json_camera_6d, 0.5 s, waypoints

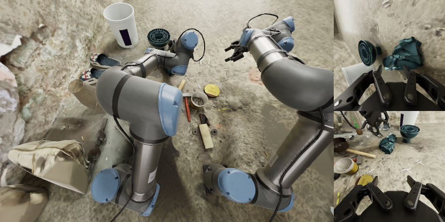R 388 -370 814, -70 17 70, 17 -90 39, 88. L 24 -388 844, -27 -21 94, 25 93 28, 67. Camera 769, 0 -40 -92
{"right": {"position": [0.388, -0.370, 0.814], "rotation": [-0.698, -0.392, -0.600, 0.171, -0.904, 0.392], "gripper": 0.088}, "left": {"position": [0.024, -0.388, 0.844], "rotation": [0.930, -0.309, 0.197, 0.250, 0.928, 0.275], "gripper": 0.067}}

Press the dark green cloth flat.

{"right": {"position": [0.388, -0.371, 0.814], "rotation": [-0.702, -0.398, -0.590, 0.178, -0.901, 0.396], "gripper": 0.088}, "left": {"position": [0.031, -0.388, 0.849], "rotation": [0.923, -0.316, 0.222, 0.245, 0.923, 0.295], "gripper": 0.066}}
